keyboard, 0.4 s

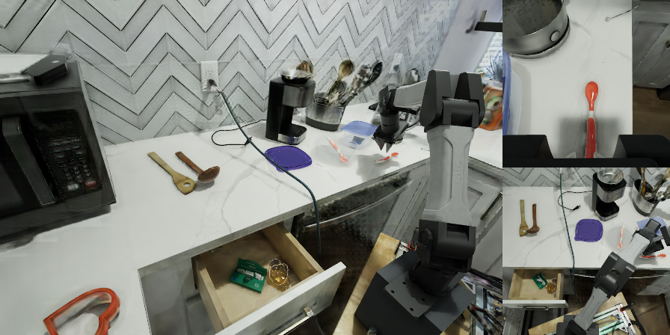R 538 417 836, 52 75 42, 60 3 -80, 21. Camera 474, 3 53 85, 100 -5 0

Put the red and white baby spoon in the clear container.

-
